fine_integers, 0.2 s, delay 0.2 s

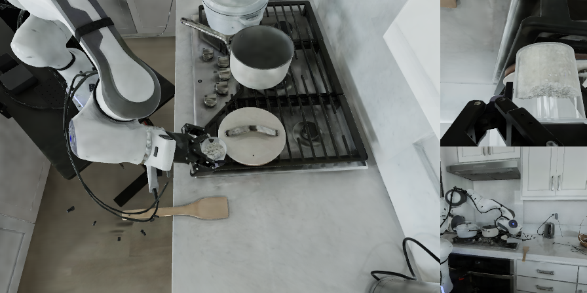R 650 70 104, 46 67 -58, -83 56 0, 62. Camera 846 -145 705, -30 34 -89, 75 67 0
64973,6975,10434,-10507,19862,5335,6178

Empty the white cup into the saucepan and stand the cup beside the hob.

64754,7449,14246,-10555,19688,5467,2209
